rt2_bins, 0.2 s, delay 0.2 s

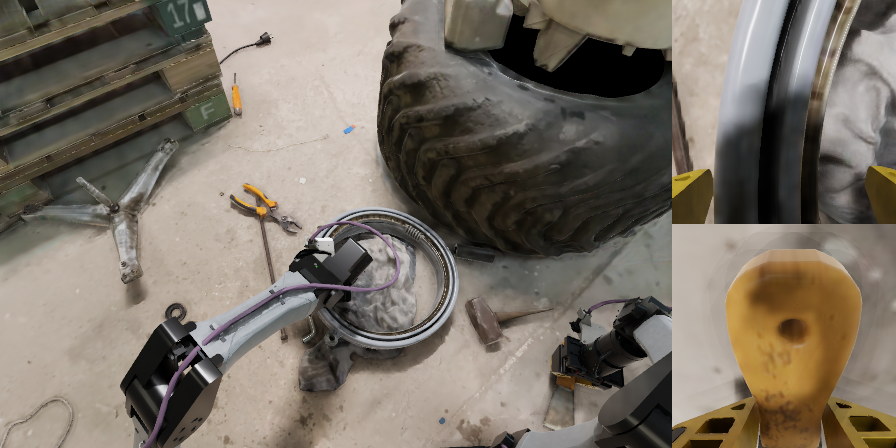R 156 -496 19, -14 9 -99, -41 -91 -2, 32. L 354 22 67, 42 13 -90, 5 -99 -12, 80. Camera 65 -17 839, 50 -1 -87, -3 -100 -1

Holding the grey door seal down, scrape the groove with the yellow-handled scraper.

0 128 128 128 128 129 128 255 128 128 128 128 128 128 39
